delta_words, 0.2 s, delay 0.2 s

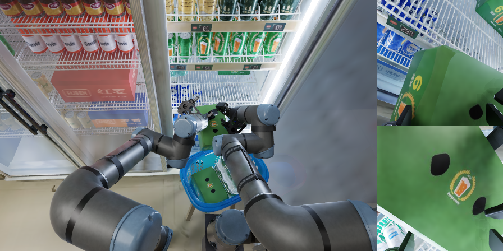R 176 860 608, -38 77 51, -69 -61 39, 88. L 98 862 585, 32 74 59, 77 -56 29, 88. Camera 984, 2 84 54, 100 -2 0

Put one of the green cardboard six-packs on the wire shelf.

R left 3 up 12 away 27 tipaway 2 cw 1 tipleft 1 L right 6 up 13 away 29 tipaway 2 cw 2 tipright 1 close 1
